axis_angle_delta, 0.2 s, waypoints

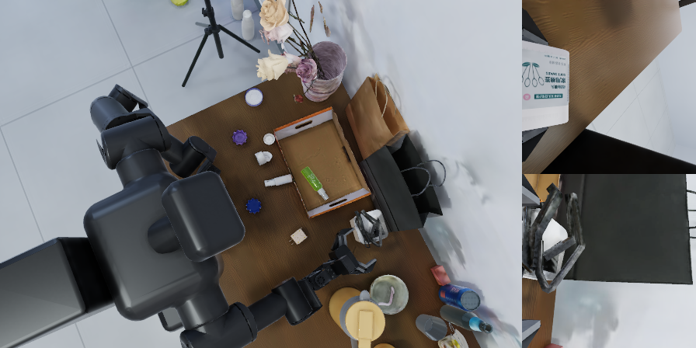R 456 -232 163, 95 14 -26, 14 -99 0, 107. L 14 13 66, -41 -70 -59, -86 51 -1, 80. Camera 183 -98 1488, 5 15 -99, 90 -43 -2

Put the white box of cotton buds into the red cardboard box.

right gripper: 10.6
left position: 0.9 0.0 1.0; rotation: 0.54 0.79 0.29 0.3; gripper: 4.0
